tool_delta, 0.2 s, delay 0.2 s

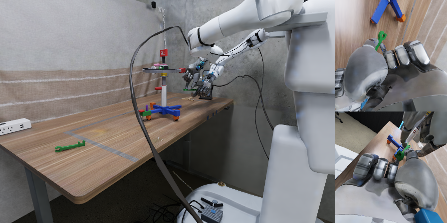R 166 191 1227, -59 -12 -80, 0 -99 15, 22, tips -48 -146 232, -45 -174 232, -20 -142 134, 1 -143 131, 21 -149 123. L 133 183 1199, -42 81 -40, -64 5 77, 7, tips -60 157 215, -60 172 216, -32 149 122, -11 151 120, 9 157 112. Camera 329, 0 27 96, 100 0 0

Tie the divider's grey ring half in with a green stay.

R499502507500501499499t500500500i500501500 L500500500500500500493t500500500
